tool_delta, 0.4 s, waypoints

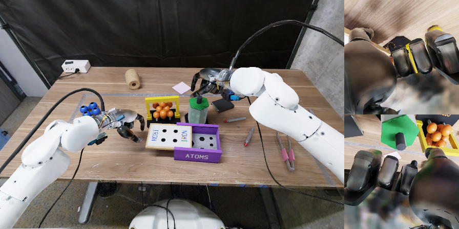R 74 449 533, -50 86 10, -19 1 -98, 25, tips -21 -142 240, -20 -178 240, -3 -138 146, 20 -138 142, 36 -148 131. L -127 559 421, 33 94 -1, 3 -1 100, 37, tips -32 143 230, -32 189 230, -6 148 137, 11 154 131, 27 162 117. Camera 631, -1 73 68, 100 1 0

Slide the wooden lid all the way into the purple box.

R547492477507500512503t500499500i500501500m500500500 L493500509500499500503t500500500i500500500m500500500r500500500
